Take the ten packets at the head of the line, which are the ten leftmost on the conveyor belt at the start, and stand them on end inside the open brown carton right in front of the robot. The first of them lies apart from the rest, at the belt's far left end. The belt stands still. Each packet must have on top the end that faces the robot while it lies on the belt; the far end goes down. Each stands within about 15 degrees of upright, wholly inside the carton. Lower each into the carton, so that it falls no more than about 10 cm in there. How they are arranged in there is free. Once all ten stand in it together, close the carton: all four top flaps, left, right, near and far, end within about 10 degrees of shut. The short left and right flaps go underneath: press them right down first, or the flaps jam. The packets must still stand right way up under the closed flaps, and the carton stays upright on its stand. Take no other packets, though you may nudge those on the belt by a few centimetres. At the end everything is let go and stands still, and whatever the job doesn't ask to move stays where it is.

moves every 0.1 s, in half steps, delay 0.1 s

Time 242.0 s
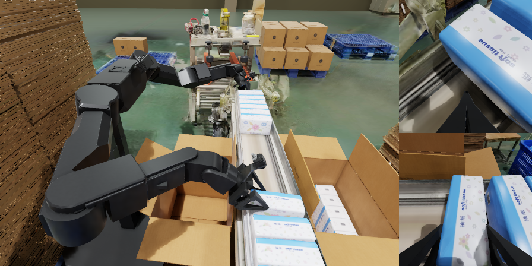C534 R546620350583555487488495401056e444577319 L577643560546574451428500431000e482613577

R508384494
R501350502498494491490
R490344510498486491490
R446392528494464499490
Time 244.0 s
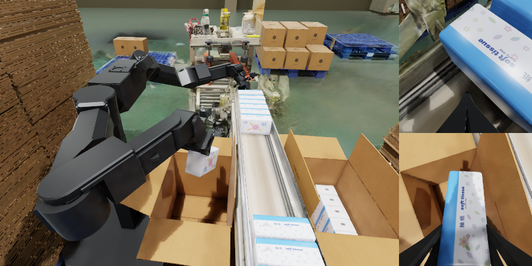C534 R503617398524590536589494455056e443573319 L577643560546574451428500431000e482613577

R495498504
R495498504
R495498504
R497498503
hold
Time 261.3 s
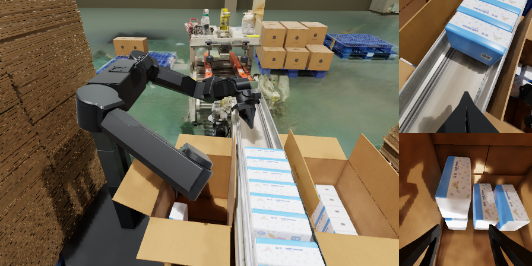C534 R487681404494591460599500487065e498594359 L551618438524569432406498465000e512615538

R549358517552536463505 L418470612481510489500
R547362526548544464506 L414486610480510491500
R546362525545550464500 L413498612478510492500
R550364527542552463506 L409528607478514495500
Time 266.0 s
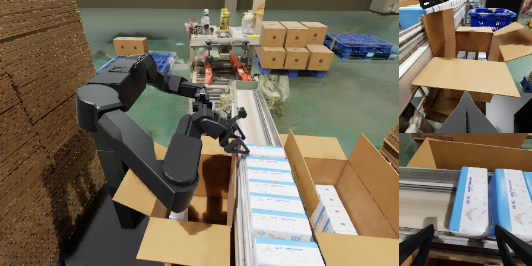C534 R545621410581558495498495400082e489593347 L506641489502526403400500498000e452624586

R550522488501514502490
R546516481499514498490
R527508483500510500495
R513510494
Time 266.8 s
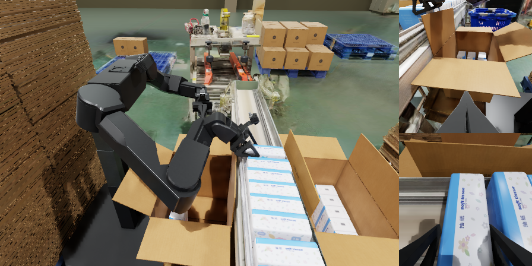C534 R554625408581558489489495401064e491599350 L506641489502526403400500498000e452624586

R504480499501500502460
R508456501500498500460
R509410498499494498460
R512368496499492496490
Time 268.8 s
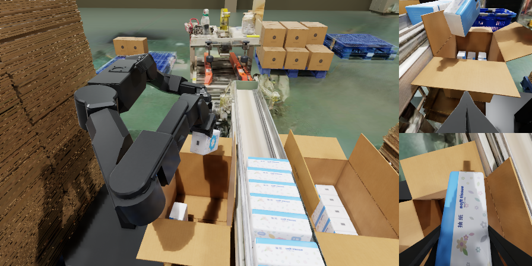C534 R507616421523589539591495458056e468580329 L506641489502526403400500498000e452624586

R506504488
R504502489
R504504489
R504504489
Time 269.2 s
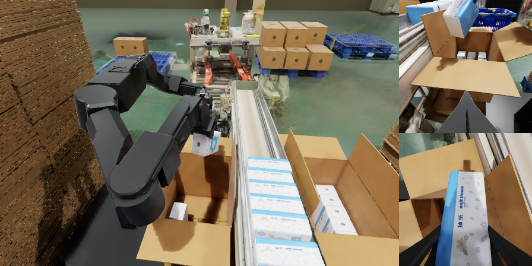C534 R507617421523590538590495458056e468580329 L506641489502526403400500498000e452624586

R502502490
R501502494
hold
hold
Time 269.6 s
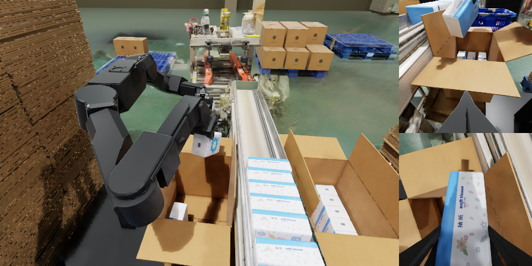C534 R508617420524590537590494457056e468580329 L506641489502526403400500498000e452624586

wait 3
R505524496494494502490
R509546492488488504490
R520586486479484509490
R528610487472476510490e548508531
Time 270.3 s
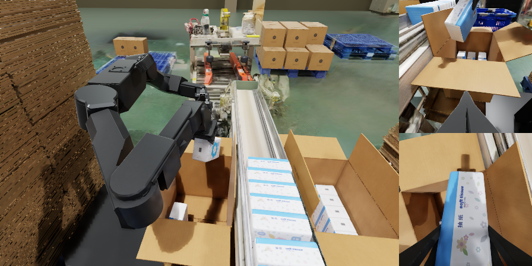C534 R509624417522592531592491463056e469582330 L506641489502526403400500498000e452624586

R527626489469476515490e562508542
R529626479463480515490
R529616469463488515490
R522618464464492519490
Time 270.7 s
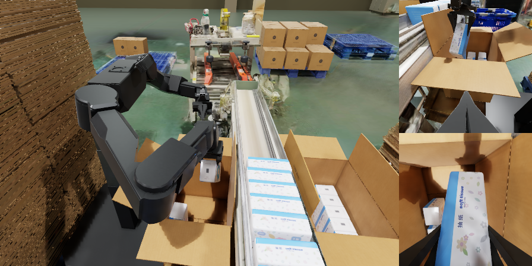C534 R513648413510599511598492481056e479585336 L506641489502526403400500498000e452624586

R510620458462496520490e558516553
R513616456459500515490e563510562
R513606459449500510490
R522594467446500503490
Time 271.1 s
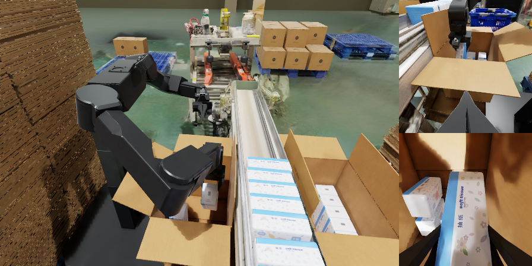C534 R514673402497598481599500485056e489590346 L506641489502526403400500498000e452624586

R516596482452498501490
R503606485454498501490e559548602
R504588489472500500490e543536581
R513568494484496500490
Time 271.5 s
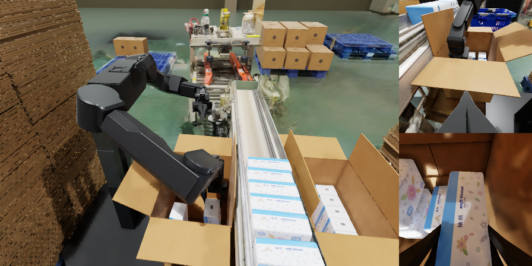C534 R515692397497587451599495486056e499599361 L506641489502526403400500498000e452624586

R517544496
R509536495
R507518505
R506504508
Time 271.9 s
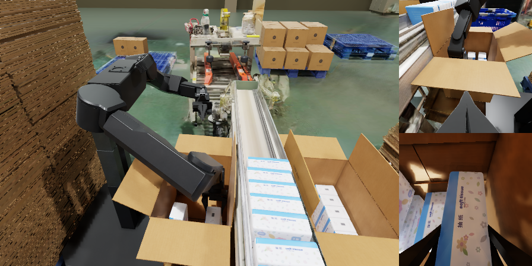C534 R517700395497585447599494486056e501603367 L506641489502526403400500498000e452624586

R506498508
R506498508
R506498508
R506498508
R505498506
R504498505
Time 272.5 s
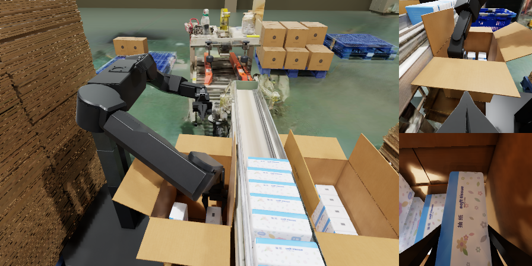C534 R517701396498585447599494486056e501604368 L506641489502526403400500498000e452624586

R504498502
hold
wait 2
R500500500500500500514
R500498500500500500511
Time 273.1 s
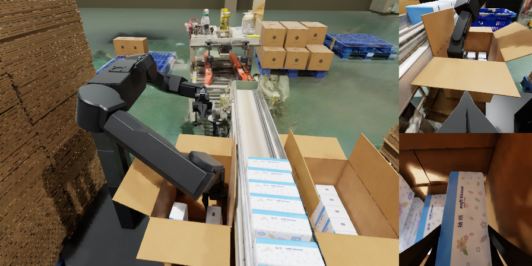C534 R518701397498585447599494486056e502604369 L506641489502526403400500498000e452624586

R500482500500500500510
R497466500
R497432503507500497500
R494404505513500494500
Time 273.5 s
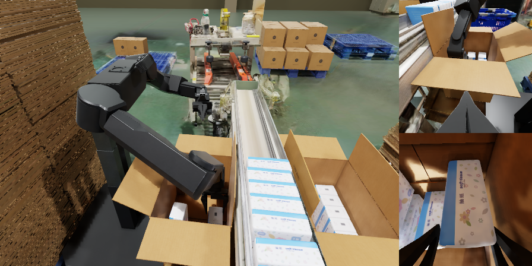C534 R517698396498584446599494487065e501602367 L506641489502526403400500498000e452624586

R490380510536500484500
R486372521558498474500
R479360519560512469505
R480360516554526472505e409428396
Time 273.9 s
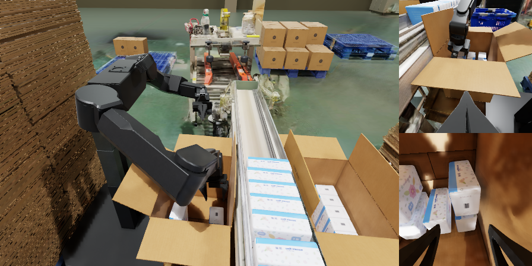C534 R517677398509595469597485481066e493588351 L506641489502526403400500498000e452624586

R484360528551534471505e417440423
R489358524545540469500
R488362523543544470505
R485366523543544473505
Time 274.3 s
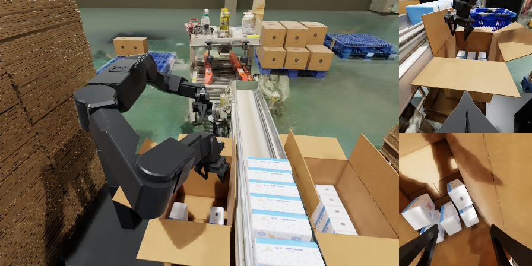C534 R516651401524597495581477446071e477578335 L506641489502526403400500498000e452624586

R498370522540544470505
R507376518538546467500
R522396511535544464507
R535410505531544462506
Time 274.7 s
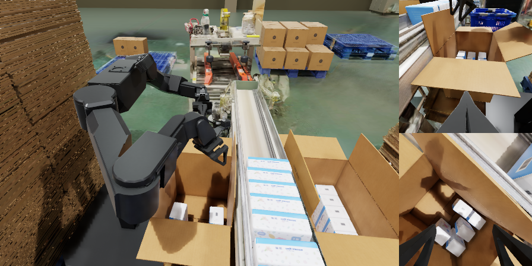C534 R519628403545589508549483415077e470576330 L506641489502526403400500498000e452624586

R559436494525546461500
R577456497523544458500
R589488490517542463500
R602512477512542467500
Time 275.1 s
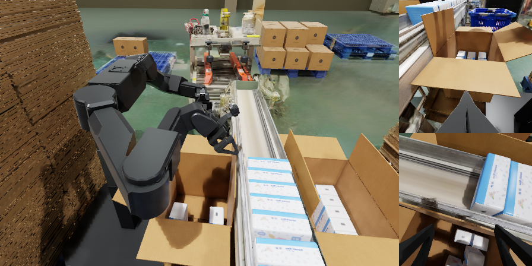C534 R531614401570571503516489402081e474577333 L506641489502526403400500498000e452624586

R585518475507534477500
R561522479504524486500
R528530487504512492500
R507548492502506499500
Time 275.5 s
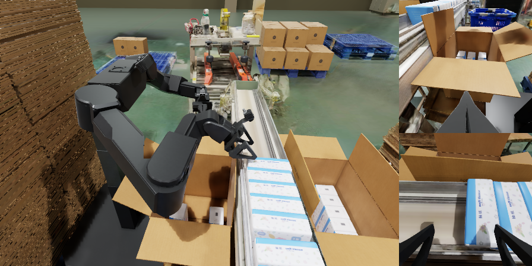C534 R548616397583555489491494401081e483585340 L506641489502526403400500498000e452624586

R495542509
R498520522e515530519
R499518537e524526527
R499524540502498506500
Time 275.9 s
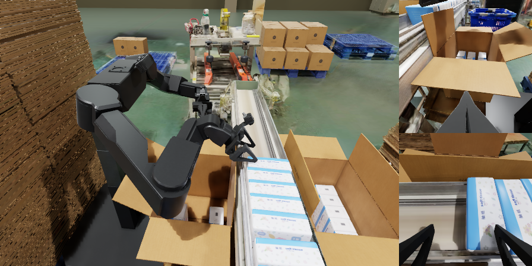C534 R549619399584553487488494401081e485591342 L506641489502526403400500498000e452624586

R499514534502496506500
R499512534499492506500
R501494520498494504500
R499476508
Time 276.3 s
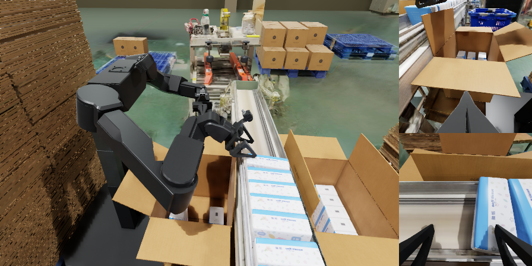C534 R550620405584553490491496401082e488592345 L506641489502526403400500498000e452624586

R462476469
R430472436e430496433
R435486442e435508439
R470502475
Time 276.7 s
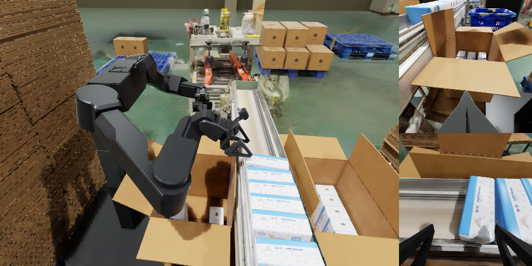C534 R543615398583554488490493401082e484589341 L506641489502526403400500498000e452624586

R491504515
R493502511
R492500506
R491500505
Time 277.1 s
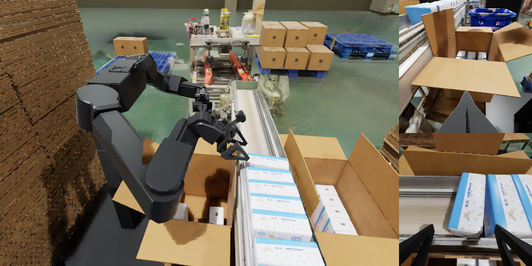C534 R542616396583554488490494401082e481589338 L506641489502526403400500498000e452624586

R495500504
hold
hold
hold
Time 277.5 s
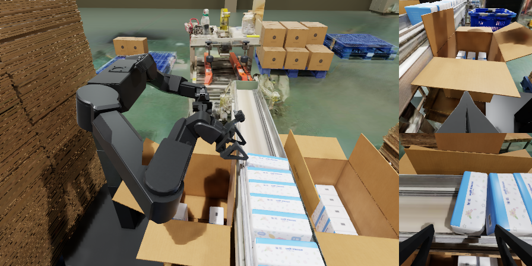C534 R541616397583555489491494401082e481590338 L506641489502526403400500498000e452624586

hold
R499506498503502503500
R497512500502502506500
R513524494500506503500
R531532491498512501500
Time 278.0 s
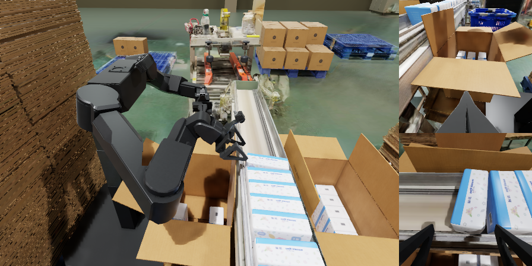C534 R541617397582556490491495401082e481591339 L506641489502526403400500498000e452624586

R544538488500514503500
R551532484498516501500e512544518
R546528478498516501490e507544515
R546528481501514502490
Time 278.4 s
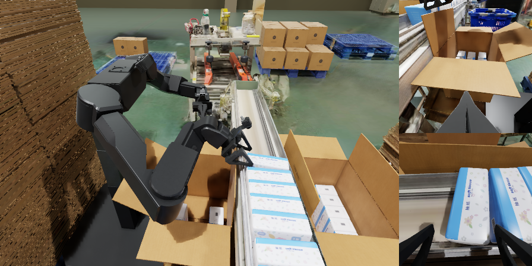C534 R546622396581557485485495401082e483596341 L506641489502526403400500498000e452624586

R531514485500510500495
R517506489500506500500
R509504495498502501492
R507504497498502501492
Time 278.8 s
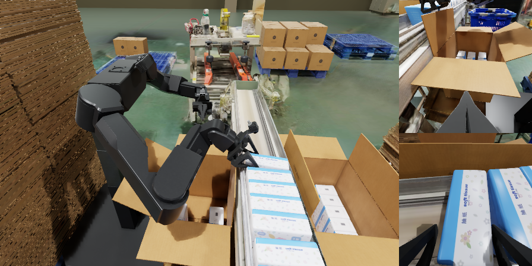C534 R551625394580557481480496402070e483600342 L506641489502526403400500498000e452624586

R506502495500504500460e498516504
R506502498500502500460e498518504
R509482498500500500460
R507452497497498500460
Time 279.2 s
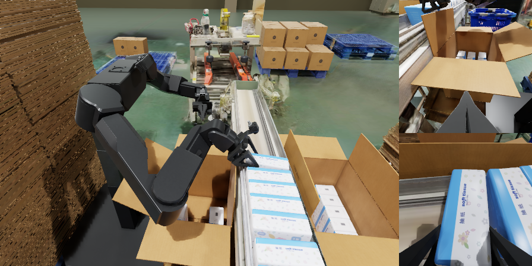C534 R551625394580557481480496402057e483601342 L506641489502526403400500498000e452624586

R512406496499496498460
R513368494498494494490
R493352498498482494490
R472356500497472497490
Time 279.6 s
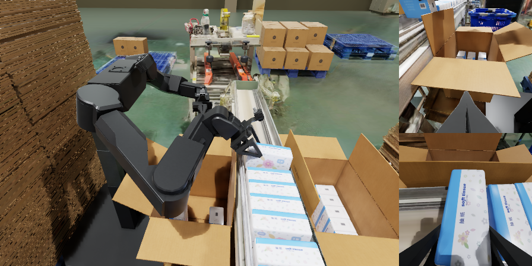C534 R552611396578561486486494401057e483591341 L506641489502526403400500498000e452624586

R423402519495452504490
R389440538495438509490e418462440
R372462542493434511490e411466441
R374456538489432509490
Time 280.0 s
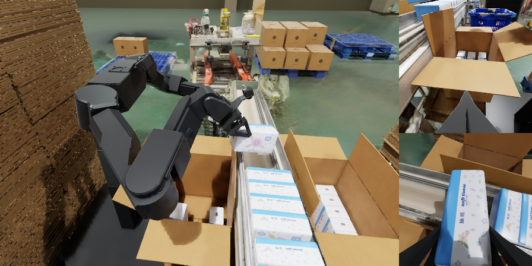C534 R537599403569571514525495403056e473583332 L506641489502526403400500498000e452624586

R382458539492434509490
R387470535489436509490
R401508534484438513490e466478484
R417538534482440512490e488478494
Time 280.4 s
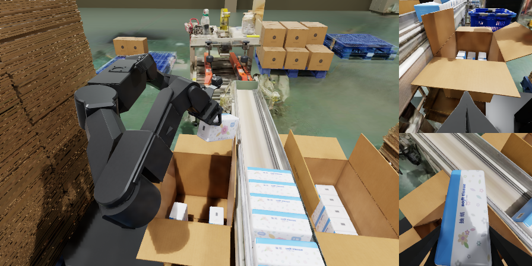C534 R512596414544580542571498430056e462580326 L506641489502526403400500498000e452624586

R455580521475458510490
R487606516473470509490
R500600513479482509490
R511578507485492507490e528504516
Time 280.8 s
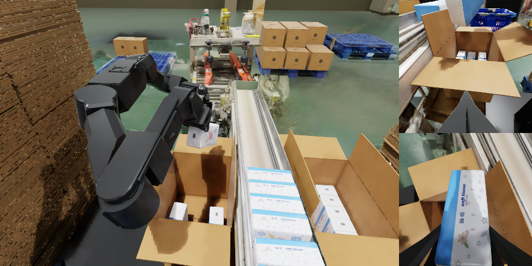C534 R502611420525588540589495455056e464580326 L506641489502526403400500498000e452624586

R518534493492500499490e509488505
R514510486492502496490
R514492492497502493490
R512492490495502494490
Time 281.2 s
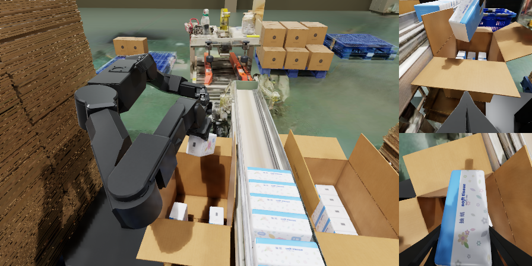C534 R502619421520590538590498457056e467581328 L506641489502526403400500498000e452624586

R512492490495500494490
R512492490495500494490
R509494492496502495490
R506496495
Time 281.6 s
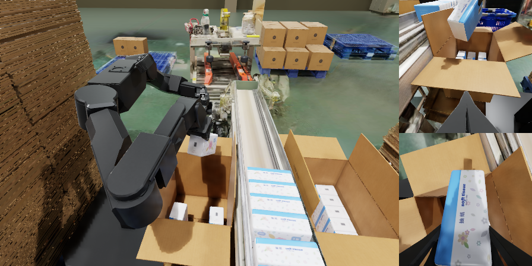C534 R504619420521590537590496457056e467581328 L506641489502526403400500498000e452624586

R502496499
hold
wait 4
R497522497495494504490
R495546494489488506490
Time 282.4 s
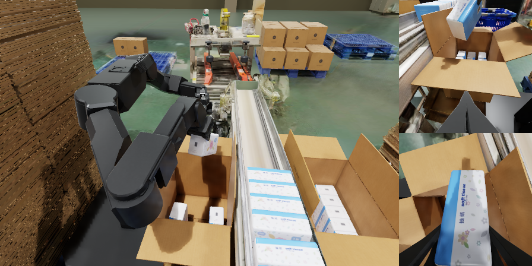C534 R504618420523590536591494458056e467581328 L506641489502526403400500498000e452624586

R492590486481480515490
R486624483478474523490e529518517
R484644480471476528490e541520526
R486642470466478525490
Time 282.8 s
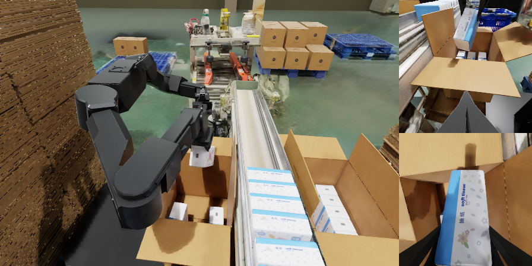C534 R503630418515595529596494472056e469582330 L506641489502526403400500498000e452624586

R486636467466486522490
R483636460464494522490
R480630457459498520490e551526544
R482626458457500517490e560522552
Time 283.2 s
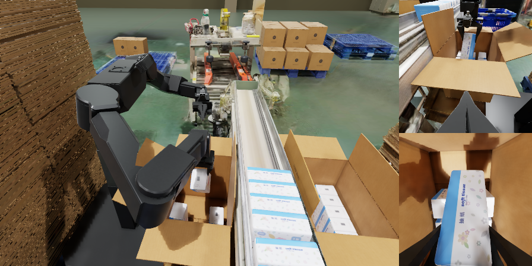C534 R503655410502600505599498484056e477588335 L506641489502526403400500498000e452624586

R482620458450500515490
R491610463447502514490
R484614477451500516490e573548593
R478618479453500515490e567552602
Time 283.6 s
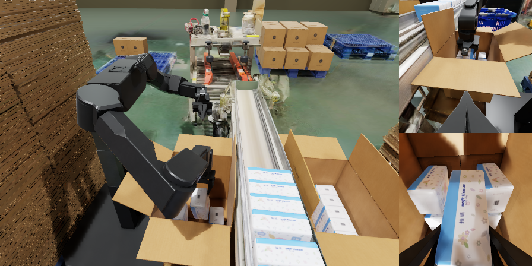C534 R502679401494594468598500482056e490594348 L506641489502526403400500498000e452624586

R486594480468498508490
R490582488485502504490
R484562487494502505490
R484550490497500505490
